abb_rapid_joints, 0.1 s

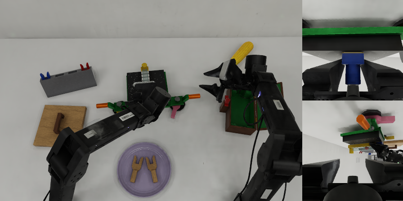R joints -5 109 89 -38 -58 -55, 456 -202 152, 35 83 -44, -92 38 0, 53. L joints -44 118 86 -18 -38 -36, 443 16 77, 79 9 -60, -11 99 0, 32. Camera -18 -20 885, 47 2 -88, 1 -100 -2
T_ROB_R: MoveAbsJ [-4.8,109.2,89.4,-37.9,-58.4,-55.4], vmax, fine, tool0;
T_ROB_R: g_MoveTo 53.1;
T_ROB_L: MoveAbsJ [-44.0,118.1,86.4,-17.7,-38.1,-35.7], vmax, fine, tool0;
T_ROB_L: g_MoveTo 32.2;

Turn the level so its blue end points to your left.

T_ROB_R: g_MoveTo 53.7;
T_ROB_L: MoveAbsJ [-43.8,118.0,86.6,-17.8,-37.3,-35.5], vmax, fine, tool0;
T_ROB_L: g_MoveTo 0.0;
